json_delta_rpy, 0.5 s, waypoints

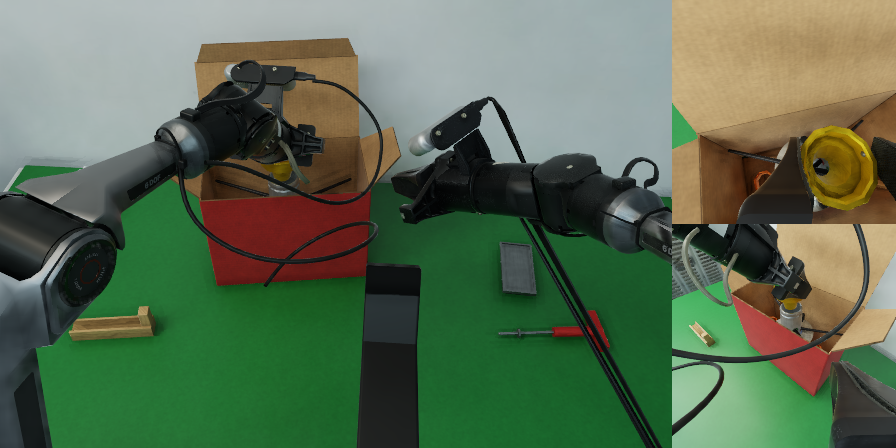R 393 -47 244, 58 67 -47, 76 -65 0, 0. L 496 120 216, 72 -10 -69, -13 -99 1, 59. Camera -196 11 752, 71 3 -70, 5 -100 0

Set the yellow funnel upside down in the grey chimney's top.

{"right": {"position": {"x": -0.4, "y": -0.4, "z": -0.2}, "rotation": {"roll": 0.0, "pitch": -0.1, "yaw": -0.2}}, "left": {"position": {"x": 0.0, "y": -1.3, "z": -21.2}, "rotation": {"roll": 0.0, "pitch": 0.1, "yaw": -0.1}, "grip": 0.40}}
